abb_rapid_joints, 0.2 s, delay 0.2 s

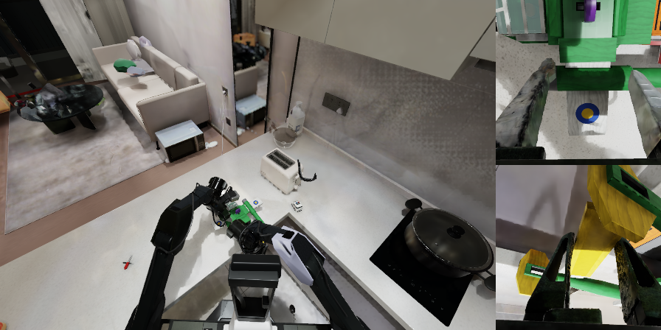R joints 53 136 -109 52 -25 -105, 319 -15 81, 30 -12 -95, 40 91 1, 31. L joints -22 132 -115 46 -8 33, 454 125 116, 22 -30 -93, -82 -57 -1, 65. Camera -50 2 966, 70 3 -72, 4 -100 0
T_ROB_R: MoveAbsJ [53.1,136.0,-108.6,51.9,-24.5,-105.0], vmax, fine, tool0;
T_ROB_R: g_MoveTo 30.9;
T_ROB_L: MoveAbsJ [-21.7,132.1,-114.9,46.0,-8.2,32.7], vmax, fine, tool0;
T_ROB_L: g_MoveTo 65.1;

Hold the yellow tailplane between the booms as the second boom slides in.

T_ROB_R: g_MoveTo 16.8;
T_ROB_L: MoveAbsJ [-22.2,133.0,-113.5,42.9,-7.8,32.0], vmax, fine, tool0;
T_ROB_L: g_MoveTo 65.9;
